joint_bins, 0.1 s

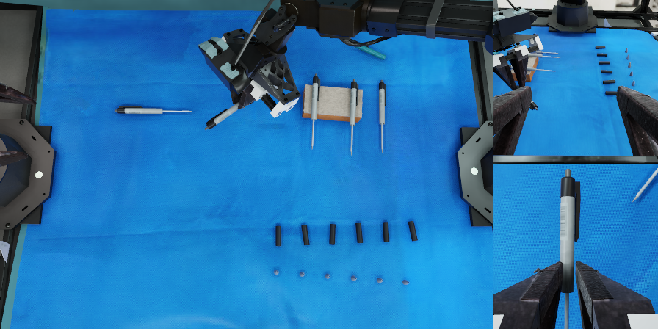R joints -23 25 -1 33 55 -79, 112 29 77, -32 39 -86, 78 63 -1, 9. L joints 1 -89 68 -3 25 1, -5 286 289, -2 -100 -6, -100 1 4, 63. Camera -167 20 769, 24 -1 -97, 0 -100 1

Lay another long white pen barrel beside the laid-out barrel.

136 136 115 118 120 160 0 128 128 128 128 128 128 255
